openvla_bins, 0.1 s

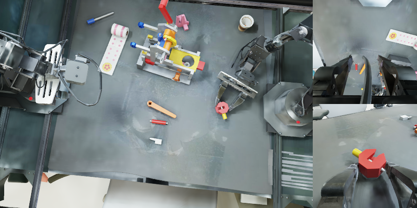R 248 10 911, -51 86 11, -85 -51 8, 42. L -248 -54 693, 22 20 96, 8 -98 18, 48. Camera 919, 1 -19 -98

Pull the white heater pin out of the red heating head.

128 128 128 128 128 128 0 134 129 124 123 129 116 120
